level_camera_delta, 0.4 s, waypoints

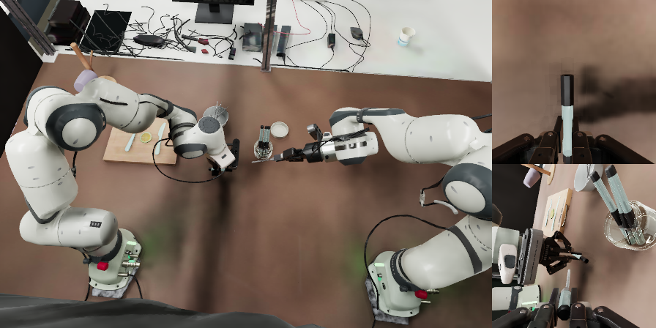R 134 1001 500, -89 45 6, 45 87 20, 15. L -111 1144 515, 2 100 0, -6 0 -100, 12. Camera 1168, 1 90 43, 100 -1 0

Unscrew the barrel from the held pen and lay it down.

R500500500500500500485 L497511499500500502488
